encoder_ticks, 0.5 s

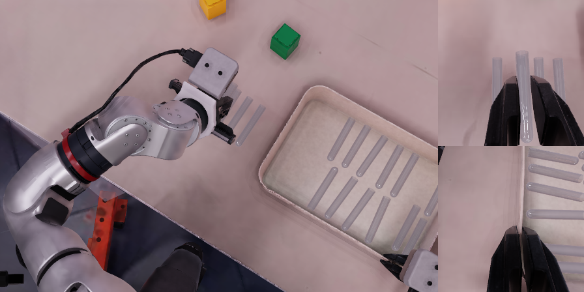R joints -25 -64 24 -2 25 0 70, 246 -128 43, 5 76 -65, 99 4 13, 4. L joints -31 59 -14 -12 -100 54 44, 337 183 47, 64 -11 -76, -6 -99 10, 12. Camera 70 41 922, 22 13 -97, 49 -87 0
1766,1316,2327,2023,2332,2049,2843,4,1696,2714,1885,1909,907,2667,2549,12

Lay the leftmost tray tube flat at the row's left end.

1766,1316,2327,2023,2332,2049,2843,0,1719,2762,1906,1976,990,2675,2395,0
